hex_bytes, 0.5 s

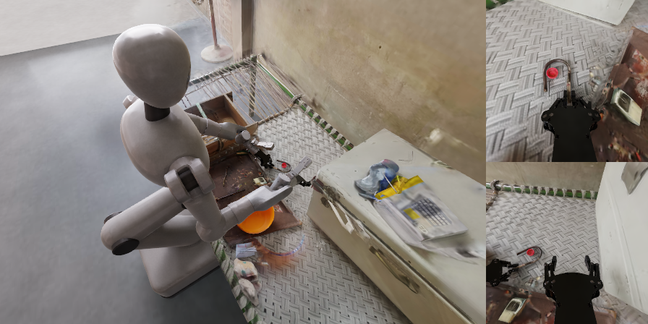R 323 1031 675, 62 58 52, 65 0 -76, 69. L 181 1158 846, 70 61 -36, -45 0 -89, 11. Camera 1181, 0 80 60, 100 -1 0

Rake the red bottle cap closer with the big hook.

8008008008008008000007F98C78127487FE882FFF
